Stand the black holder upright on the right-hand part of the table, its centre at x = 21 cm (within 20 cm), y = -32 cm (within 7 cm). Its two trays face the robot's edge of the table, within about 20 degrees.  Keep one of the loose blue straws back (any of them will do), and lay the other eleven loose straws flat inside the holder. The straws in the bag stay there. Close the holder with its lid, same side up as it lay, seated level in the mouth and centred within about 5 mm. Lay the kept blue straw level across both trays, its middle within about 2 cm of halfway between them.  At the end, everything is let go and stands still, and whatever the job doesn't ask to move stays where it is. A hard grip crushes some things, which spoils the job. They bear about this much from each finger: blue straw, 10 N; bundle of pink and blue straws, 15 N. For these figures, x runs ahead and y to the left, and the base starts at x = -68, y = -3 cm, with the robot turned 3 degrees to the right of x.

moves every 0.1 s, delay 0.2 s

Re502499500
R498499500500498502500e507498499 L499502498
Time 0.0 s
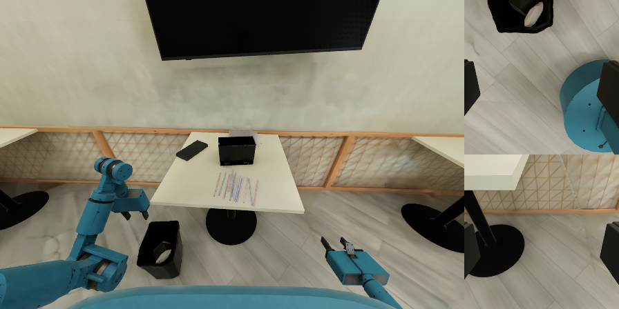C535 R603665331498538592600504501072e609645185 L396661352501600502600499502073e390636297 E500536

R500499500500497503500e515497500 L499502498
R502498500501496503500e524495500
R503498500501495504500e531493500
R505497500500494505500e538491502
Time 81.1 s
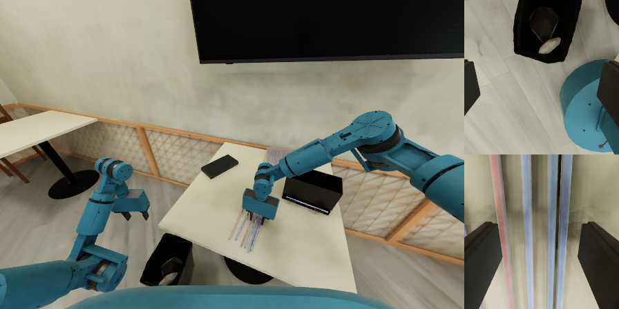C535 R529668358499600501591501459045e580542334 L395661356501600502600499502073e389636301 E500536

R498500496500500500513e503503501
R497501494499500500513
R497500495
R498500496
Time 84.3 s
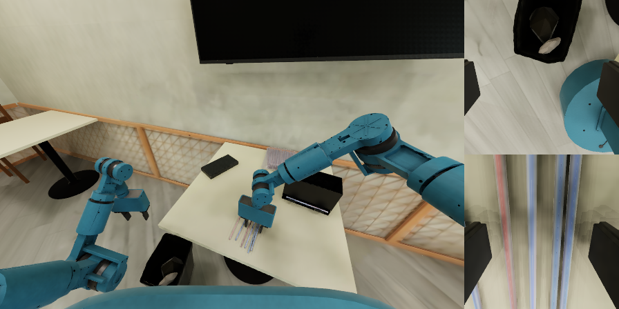C535 R524668350500600500592500460058e579543334 L395661356501600502600499502073e389636301 E500536

Re504504502
Re504504502
hold
hold
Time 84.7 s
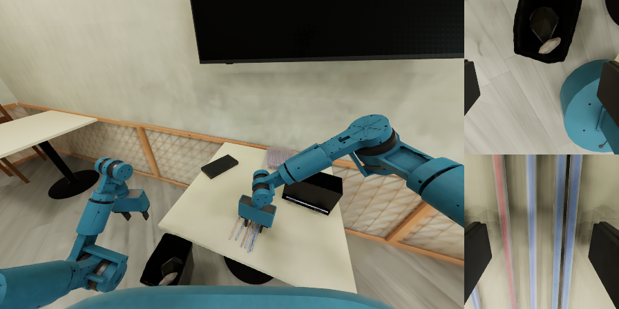C535 R524669350500600501591501459058e580544334 L395661356501600502600499502073e389636301 E500536

hold
R500501500
R499502501
R500502501
R500502500
R500502500
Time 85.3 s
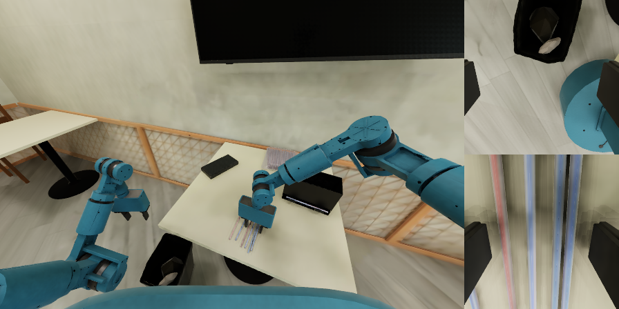C535 R524669350500600500591501459058e580545334 L395661356501600502600499502073e389636301 E500536

R500502500
hold
R500501500
Re504505502
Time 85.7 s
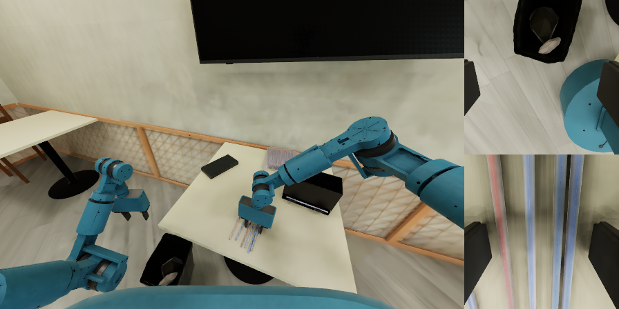C535 R524670350500600500591501459058e580545335 L395661356501600502600499502073e389636301 E500536

R500501500e505505502
hold
R500501500
hold
R500501500
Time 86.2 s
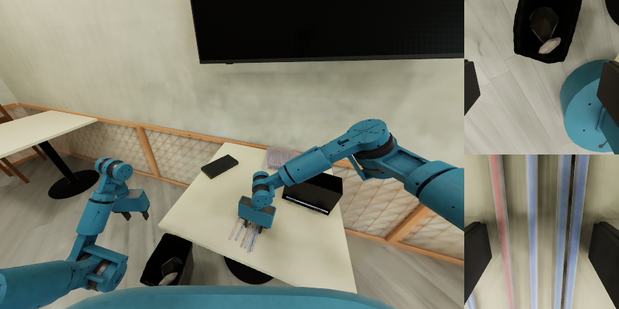C535 R524671350500600501591501459058e581547335 L395661356501600502600499502073e389636301 E500536

R500502500
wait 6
R501500500
R503499499
R504499498500500500490
R504500499500500500490
R504500499500500500495
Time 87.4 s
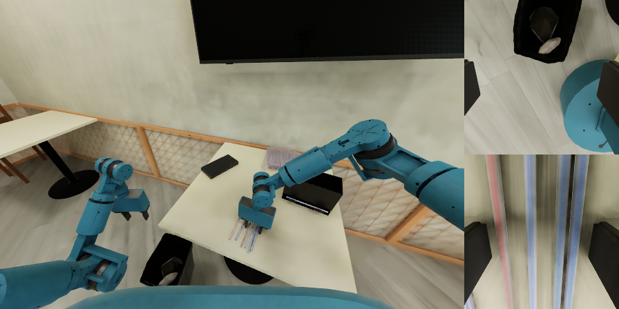C535 R525671350499600501591501459055e581547335 L395661356501600502600499502073e389636301 E500536

R503500499
R503500499500500500486
R503500499500500500486
R503500499500500500494
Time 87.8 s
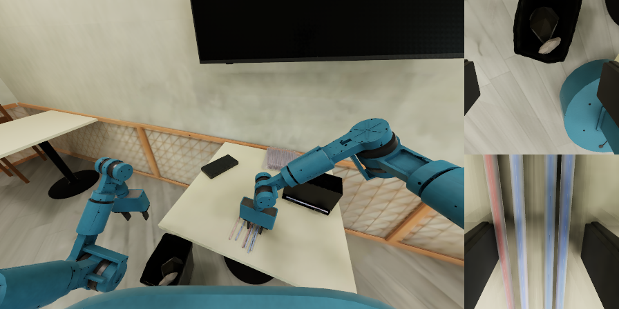C535 R526671349499600500591501459045e582546335 L395661356501600502600499502073e389636301 E500536

R502500499
R503500499
R503500499
R502500499500500500486
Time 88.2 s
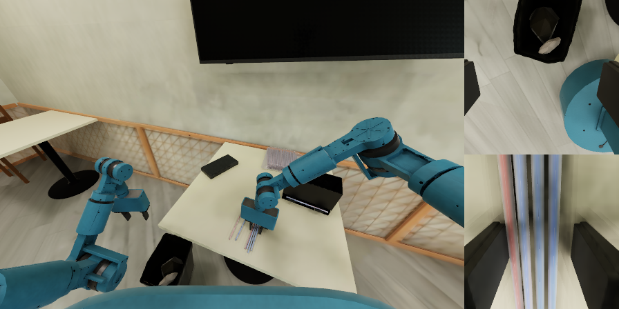C535 R527671349499600500591501459037e583546335 L395661356501600502600499502073e389636301 E500536

R502500499500500500486e505503501
R502500499500500500494e505503501
R502500499
R503499499
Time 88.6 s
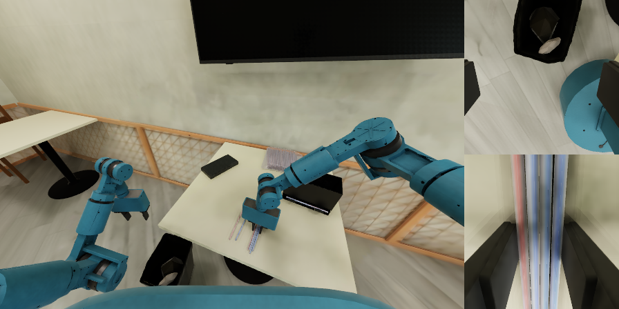C535 R528671349499600501591501459025e585546335 L395661356501600502600499502073e389636301 E500536

R503500499
hold
hold
hold
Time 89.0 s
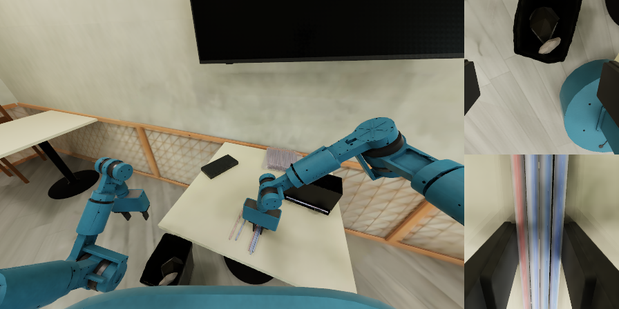C535 R529671348499600500591501459025e586546336 L395661356501600502600499502073e389636301 E500536

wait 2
R500492500
R500485500
R500490501
R500497501
hold
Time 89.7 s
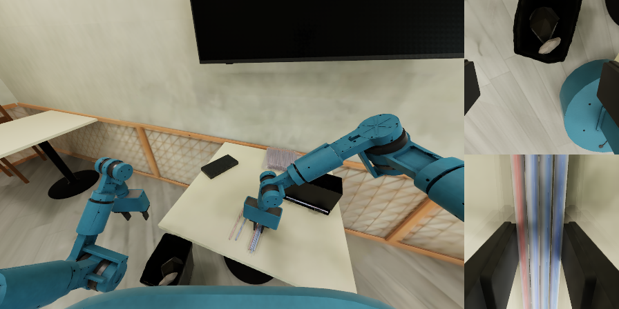C535 R529668348499600500591501459025e586544335 L395661356501600502600499502073e389636301 E500536

hold
R500493500
R500486500
R509469507500508500500
R519454512500516500500
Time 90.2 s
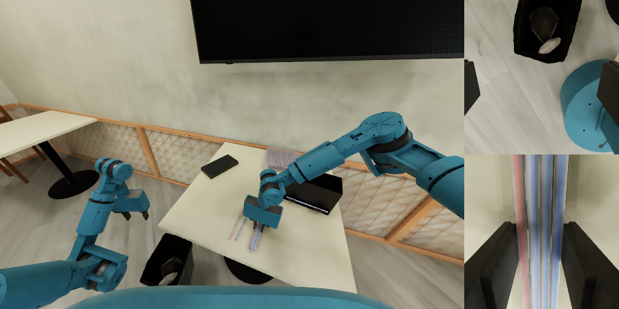C535 R529666348499600500591501459025e588541335 L395661356501600502600499502073e389636301 E500536

R522450516501519500500
R522450516501519500500
R521449515500518500500
R521449516500518500500
